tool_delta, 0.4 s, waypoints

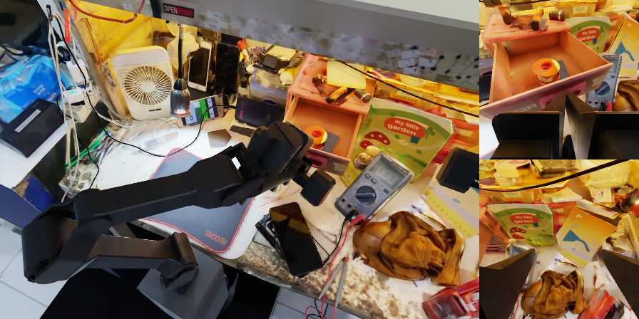R 417 440 274, 37 63 68, 88 -1 -47, 86. L 129 523 380, 64 48 60, 68 0 -73, 0. Camera 720, -2 81 58, 100 2 0

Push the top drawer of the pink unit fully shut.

R500500500500500500500 L528478548508500495500
